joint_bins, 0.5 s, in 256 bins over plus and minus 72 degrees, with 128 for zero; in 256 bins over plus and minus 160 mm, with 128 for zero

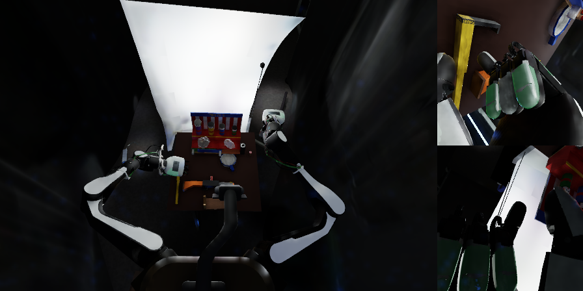R joints 20 -55 60 -59 -59 -8, 528 -235 263, 28 59 -75, -95 29 -12, 28, tips 46 98 68, 47 46 72, 21 76 6, 35 74 -11, 48 72 -25. L joints 35 -59 84 90 -62 20, 421 192 34, -15 0 -99, 4 -100 0, 31, tips 31 -99 73, 31 -41 76, 20 -73 13, 36 -71 1, 49 -73 -16. Camera -101 -20 1123, 54 0 -84, 0 -100 1

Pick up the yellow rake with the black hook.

128 128 128 128 128 128 93 128 128 128 128 128 128 128 128 128 128 128 128 128 128 128 133 125 131 123 128 133 97 128 128 128 128 128 128 128 128 128 128 128 128 128 128 128
